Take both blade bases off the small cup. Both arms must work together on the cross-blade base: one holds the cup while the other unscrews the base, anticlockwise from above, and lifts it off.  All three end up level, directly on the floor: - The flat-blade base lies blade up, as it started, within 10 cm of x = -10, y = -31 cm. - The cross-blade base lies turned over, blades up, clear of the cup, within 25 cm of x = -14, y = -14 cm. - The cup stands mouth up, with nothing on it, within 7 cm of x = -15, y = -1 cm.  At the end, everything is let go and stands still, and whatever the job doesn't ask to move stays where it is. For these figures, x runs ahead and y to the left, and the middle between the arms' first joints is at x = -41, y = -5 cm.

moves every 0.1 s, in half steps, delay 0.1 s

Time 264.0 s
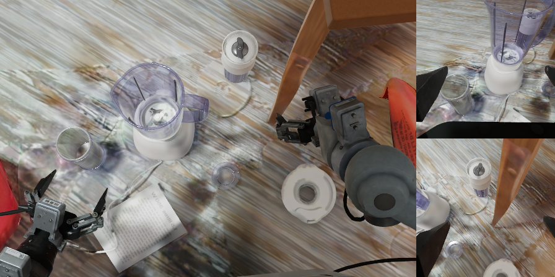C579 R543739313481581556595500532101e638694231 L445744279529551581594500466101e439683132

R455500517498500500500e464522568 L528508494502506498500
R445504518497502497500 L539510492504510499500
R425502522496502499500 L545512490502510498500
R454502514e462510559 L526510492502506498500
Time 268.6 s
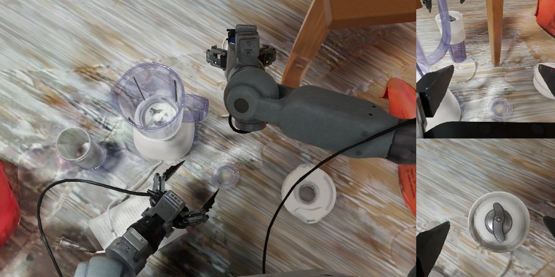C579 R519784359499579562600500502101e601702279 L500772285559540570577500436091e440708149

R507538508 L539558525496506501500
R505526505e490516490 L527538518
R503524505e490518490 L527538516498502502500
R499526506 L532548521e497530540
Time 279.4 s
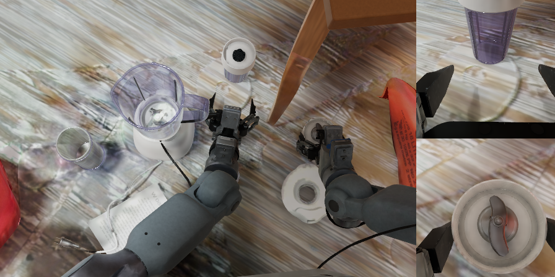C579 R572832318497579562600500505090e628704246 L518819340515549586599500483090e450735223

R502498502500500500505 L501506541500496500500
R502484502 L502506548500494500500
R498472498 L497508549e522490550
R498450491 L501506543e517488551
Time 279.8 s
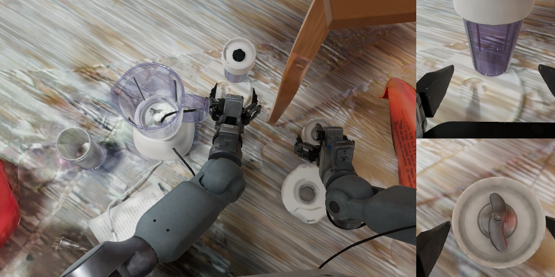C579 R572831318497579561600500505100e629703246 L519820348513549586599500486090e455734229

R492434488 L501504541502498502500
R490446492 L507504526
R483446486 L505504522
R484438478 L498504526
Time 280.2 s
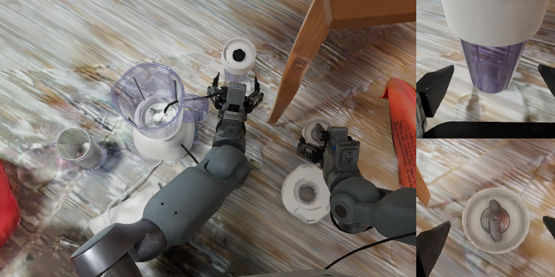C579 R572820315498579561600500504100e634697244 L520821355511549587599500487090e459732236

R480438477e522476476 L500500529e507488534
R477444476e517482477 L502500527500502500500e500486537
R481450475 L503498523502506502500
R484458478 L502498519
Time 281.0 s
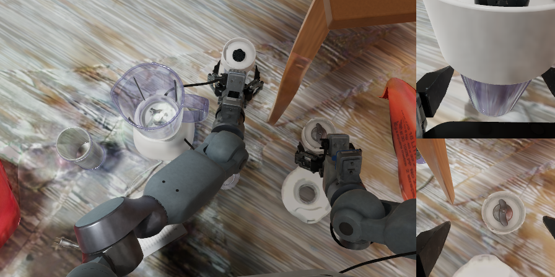C579 R567802307497579562600500505100e639689240 L520821363513548587599500485090e460728247

R495490495 L503498507
R497496497 L502498502500502502460
L502498500500502502460e500504492
L500498500500502500460e503506488
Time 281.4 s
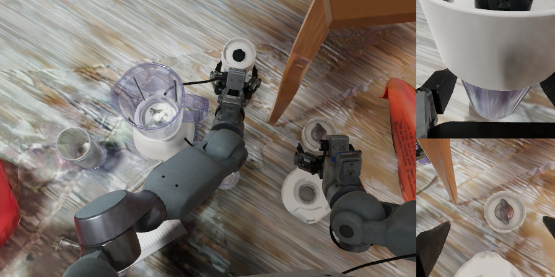C579 R566801307497579562600500505100e640689240 L520821364514549586599501484074e459727250

L502500500500500498460
L504498501500500500460
L502500500500500500460
L500496500
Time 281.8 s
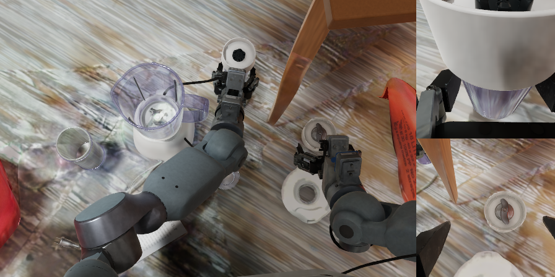C579 R566801306497579562600500505100e640689240 L520821364514549586599500484070e459727249

L500494500
L500488498500498500490
L502486498
L506484499
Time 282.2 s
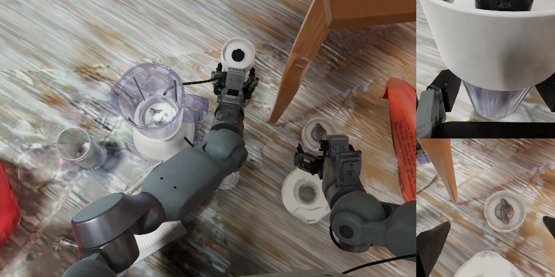C579 R566801306497579562600500505100e640689240 L520820363513549586599500485070e458727249

L502488500502498500490
L502490500
L504492499
L502494500
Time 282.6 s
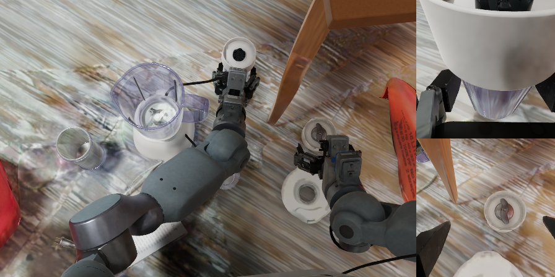C579 R566801306497579562600500505100e640689240 L521818363512549587599500486070e457727248

hold
hold
hold
hold
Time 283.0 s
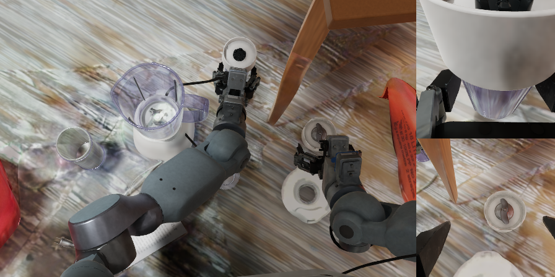C579 R566801306497579562600500505100e640688240 L521818363512549587599500486070e457728248

R497494497504496499500 L499498494500498500490
R493488492507492497500 L497498487
R484476478511484496500 L497500469500496498490
R477462474519478496500 L493500456500494500490
R472460467519474496500 L497502440498496500490
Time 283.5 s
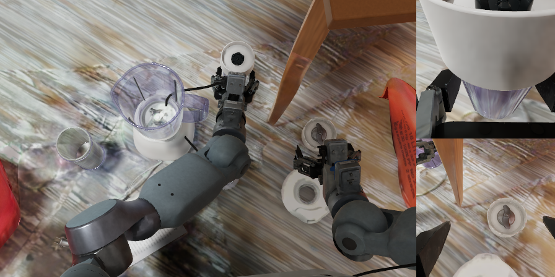C579 R564796305493573568599497514100e641687239 L519818359510548587599501489070e455729245

R473460463520472494500 L498498434500498498490
R473458465522472495500 L498500428
R473460463519474496500 L500500424500504498490
R485478476511486498500 L504498454
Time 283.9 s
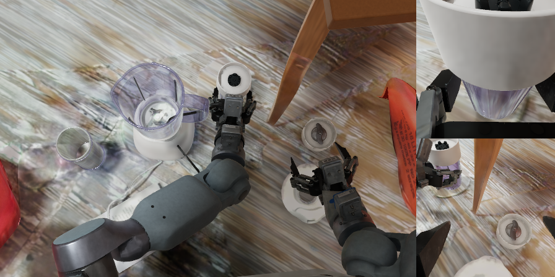C579 R558786300481561577594488533100e643683236 L517818345508548587600501490070e448731238

R484476478511484496500 L504498454498510500490
R477460476520476494500 L505494442500518500490
R486478479511486496500e506492483 L501502451500514500490
R485478476511484496500e506492483 L508498457500516498490
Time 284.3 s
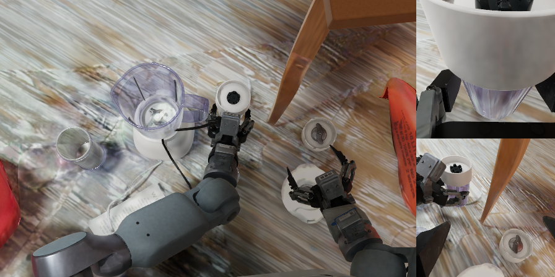C579 R554779295472553580588481544100e645680234 L516818335515549586598501483070e439731233

R475458476521474497500 L515490452500526498490
R474458468522472495500 L507498450500530500490
R477460466522474493500 L511494459500532500490
R476460468522474495500 L516486473500532498490
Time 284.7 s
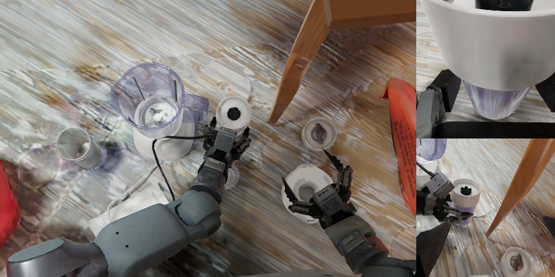C579 R549770290458541581578470555100e647677232 L518818325531549582594500465070e429728230

R477460466520472494500 L511484478500532500490
R476460468522472493500 L511478476500532500490
R474458468522474493500 L512472474502532500490e454476502
R476458468522474495500 L510460465502530500490e452472495
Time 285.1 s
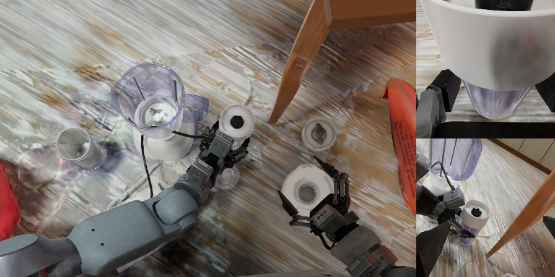C579 R543760284443530577564456564100e648672231 L521815319549549572582500443070e419722232

R476456468522472495500 L505452458500528498490
R474458470522472493500 L507440450500526498490
R474456472522472493500 L509434441500524498490
R477460472520476494500 L515434440500518498490
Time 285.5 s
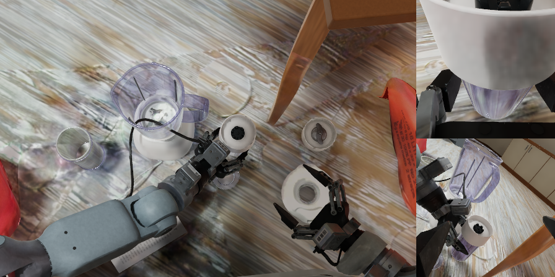C579 R537751277429520568547442567100e649667231 L521806310562549561570501428070e408716231

R480464477519478496500 L514440446500512498490
R482472482515482497500 L514448454500510498490e473482475
R480468479517480496500 L511444449498508498490e472482469
R475456472522474495500 L511434441497506495490
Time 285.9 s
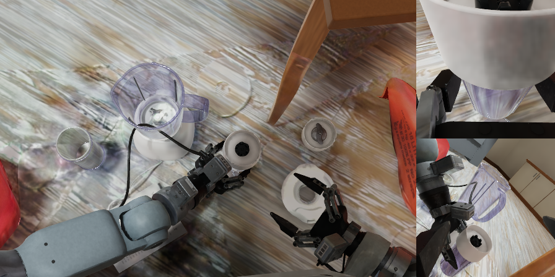C579 R533743271420514558534432565100e650662231 L522795299568549555563500422070e400710228

R479458477520476494500 L510430445496506491490
R480462481517480496500 L509432451492508488490
R483472486513484497500 L504450464492506490490
R490482492509490498500 L503448470491506486490
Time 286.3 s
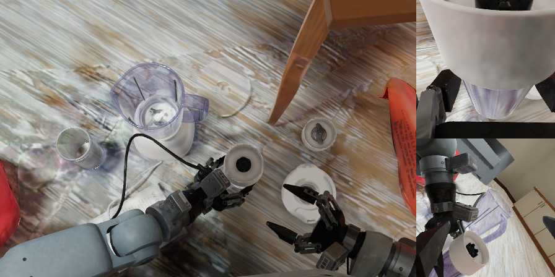C579 R528736266411510545521422559100e651657231 L523783288573548550559494419070e393703223

R492486492508492500500 L499440467488508481490
R493490494506494499500 L495448478491506486490e476472478
R498494500536494483500 L497446479491506486490e479474477
R500498502569492468500 L497438469486508480490
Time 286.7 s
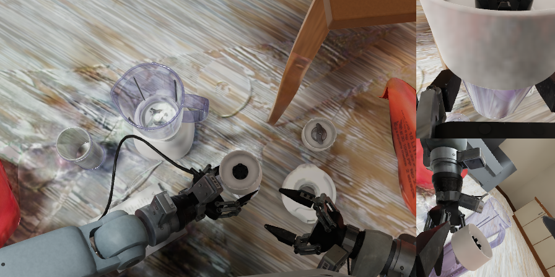C579 R527733264409509541515416552100e651655230 L523772282580543542553481418070e388697220

R501498504557494476500 L497448475489508485490
R500498502559496476500 L497448477491506486490
R502502502566494470500 L498442473489508483490
R500504500555494473500 L495448476491508486490
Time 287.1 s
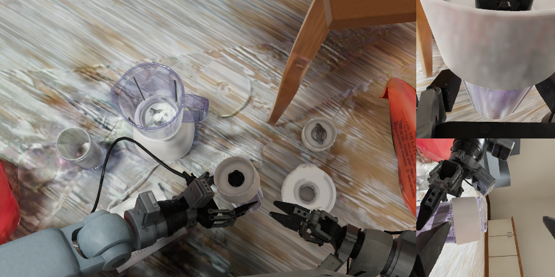C579 R527733264409509541493400506100e651654230 L522762275587537533545467417070e384691217

R501500504550496476500 L497456485492504488490
R499500504547496480500 L497464487492504490490
R502500502538498484500 L499470487494504490490
R502502502530498486500 L497476493497502493490e497494487
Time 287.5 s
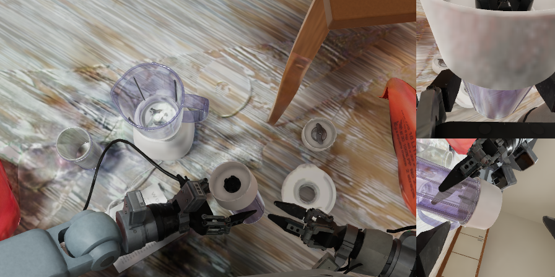C579 R527732264409509540477408468100e651654230 L521754271591532527539458418070e381686216

R500504500523498489500 L499480494497502495490e497496487
R502502502518498492500 L499484494
R500502502530498486500 L499486496497502495490
R502504502544498479500e501502488 L499486494497502495490
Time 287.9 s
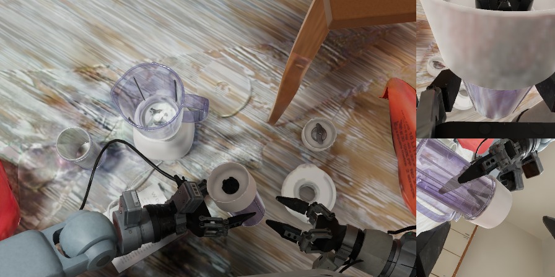C579 R527733264409509540470418451100e651654230 L521750269592529525537456418070e380684214

R502500502546496479500e502502474 L498488498499500496490
R502500502546496479500 L498486498497500495490
R501500504534498485500 L501490496
R505502505564498471500e499518402 L500496500
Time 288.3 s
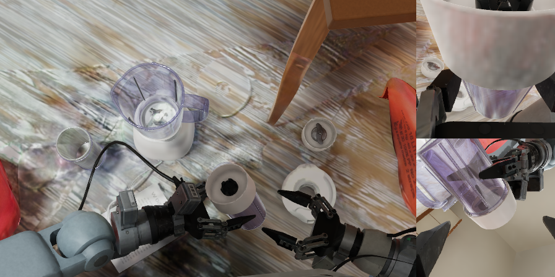C579 R526732264408509539464438430100e651656224 L521748268593527524535453419070e380683213

R507504506593494457500e488528350
R514504511571500467500e488518379
R523508517537504480500e491502430
R512504509505504495500
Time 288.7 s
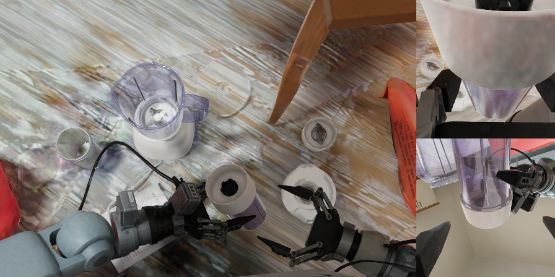C579 R526732264409508540460480411100e650659208 L521748268593527524535453419070e380683213

R503504503
hold
hold
hold
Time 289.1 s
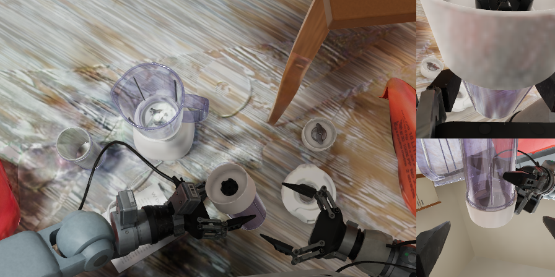C579 R527733264409509541458481411100e650660205 L521748268593527524535453419070e380683213

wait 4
R491500504
R481498510
R461494518e477556439
R445494525e465578429
R466490523
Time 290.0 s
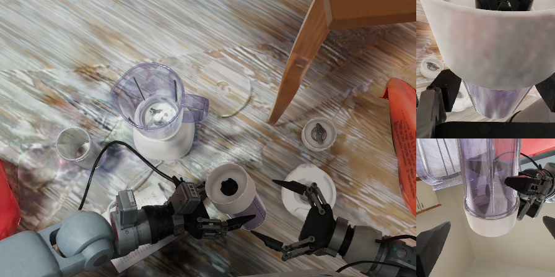C579 R521734267409510540458480411100e647666199 L521748268593527524535453419070e380683213

R469492518
R464500517
R466496515e475548476
R473496512e478540479
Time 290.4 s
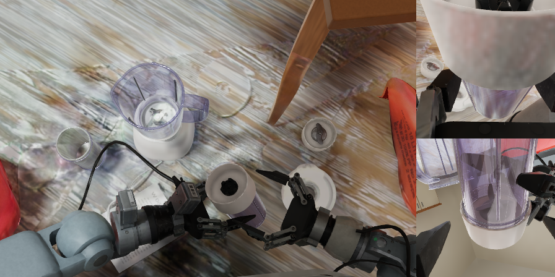C579 R514734271409510541458481411100e643676193 L521748268593527524535453419070e380683213

R477498513
R479498510
R484498507
R487498505
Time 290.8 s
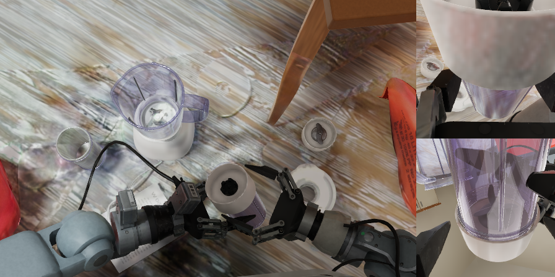C579 R510734273409509541458481411100e640683191 L521748268593527524535453419070e380683213

R491498502
R491498502
R489500506
R487500505
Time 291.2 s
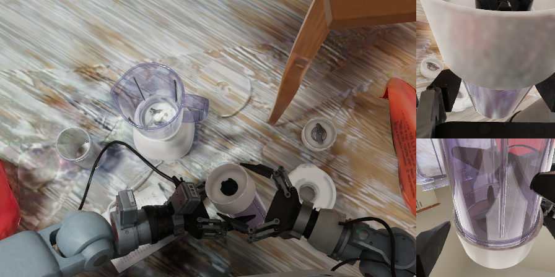C579 R508734274409509541458481411100e638685191 L521748268593527524535453419070e380683213

R493500503502500500460e502506511
R500500502502500500460e506498511
R500500500500500500460
R500500500500500500460
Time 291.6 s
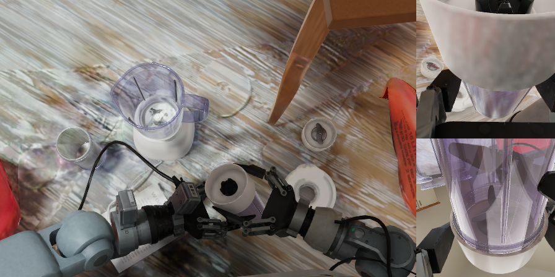C579 R507734274409509541458481411086e638686192 L521748268593527524535453419070e380683213

R500500500500500500460
R500500500500500500460
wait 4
R498500498495486505490 L500498498505512495490
R499498496487470512490 L501498496510522492490
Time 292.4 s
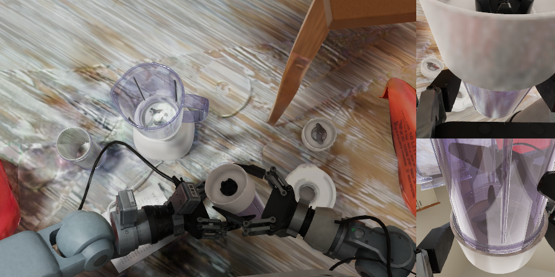C579 R506734274408508539460480411086e638687193 L521748268594526523533453418070e380684214

R500498498489466512490 L502500502512524490490
R500502498489466512490 L502500502512526490490
R498502498487466513490 L500502502512526492490
R500502500487468512490 L499502504512524492490
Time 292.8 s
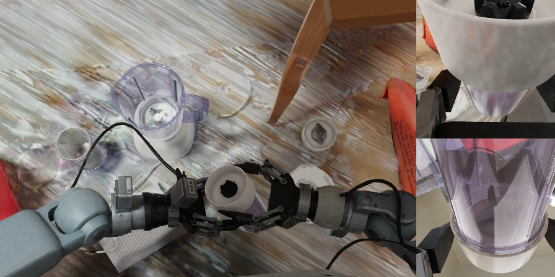C579 R506733272401501514486468406086e639692204 L521747266598518506513458410070e382687218

R500502500487468512490 L499502504510522490490
R500502500487468513490 L497502503510522490490
R502502502487468513490 L497504505512524492490
R502502500487468513490 L497504505512524492490
